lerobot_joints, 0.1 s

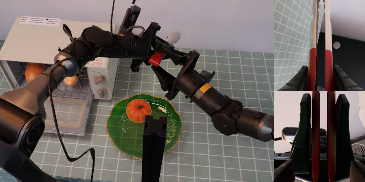R joints 49 73 -39 9 -34 106, 278 7 336, 69 72 6, -26 33 -91, 52. L joints -23 87 -73 -65 43 -19, 329 -5 314, 35 -83 -44, 27 -36 89, 23. Camera -249 37 926, 58 4 -81, 6 -100 0
{"right_j1.pos": 49.2, "right_j2.pos": 73.4, "right_j3.pos": -39.3, "right_j4.pos": 9.2, "right_j5.pos": -33.6, "right_j6.pos": 106.3, "right_grip.pos": 53, "left_j1.pos": -23.5, "left_j2.pos": 87.4, "left_j3.pos": -72.9, "left_j4.pos": -65.0, "left_j5.pos": 42.7, "left_j6.pos": -19.4, "left_grip.pos": 23}

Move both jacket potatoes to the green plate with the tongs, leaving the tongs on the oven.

{"right_j1.pos": 49.3, "right_j2.pos": 67.5, "right_j3.pos": -34.7, "right_j4.pos": 10.3, "right_j5.pos": -31.4, "right_j6.pos": 103.7, "right_grip.pos": 53, "left_j1.pos": -23.3, "left_j2.pos": 87.4, "left_j3.pos": -72.8, "left_j4.pos": -65.0, "left_j5.pos": 43.2, "left_j6.pos": -19.3, "left_grip.pos": 0}
